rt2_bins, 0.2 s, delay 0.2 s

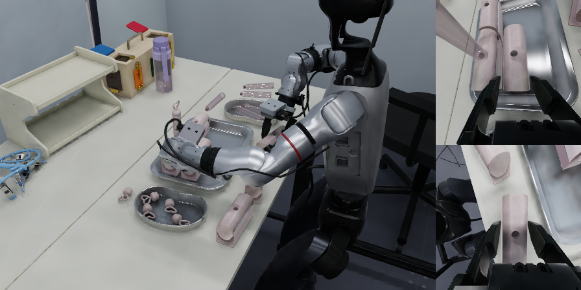R 178 -51 47, 15 48 -86, 95 -30 0, 46. L 337 127 50, 14 -69 -71, -98 -3 -17, 52. Camera -73 907 735, 32 -75 -58, -92 -40 0

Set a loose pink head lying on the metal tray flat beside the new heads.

0 128 128 128 128 128 128 155 128 128 128 127 128 128 95
